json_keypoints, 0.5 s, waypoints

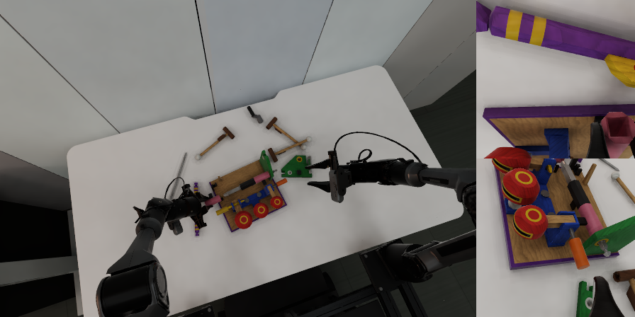R 304 -158 147, 39 72 -57, 90 -16 41, 44. L 343 178 48, 6 -52 -85, 99 11 0, 21. Camera 197 119 916, 29 -10 -95, -33 -94 0
{"right": {"points": [257.5, -244.3, 216.1, 275.9, -152.7, 134.4, 333.0, -163.0, 160.5]}, "left": {"points": [336.3, 240.3, 150.0, 363.7, 179.8, 47.9, 322.6, 175.3, 48.0]}}

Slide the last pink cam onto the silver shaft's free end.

{"right": {"points": [256.9, -243.6, 215.6, 275.9, -151.8, 134.3, 332.8, -162.3, 160.4]}, "left": {"points": [338.2, 230.0, 152.2, 355.6, 168.7, 50.1, 335.7, 166.6, 49.9]}}
